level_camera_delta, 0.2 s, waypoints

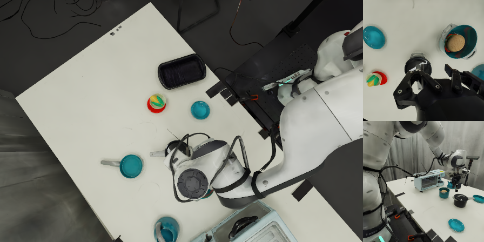R 21 733 -91, -1 100 0, 4 0 -100, 69. Camera 869, 0 99 14, 100 0 0

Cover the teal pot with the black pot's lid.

R464494548500505499501
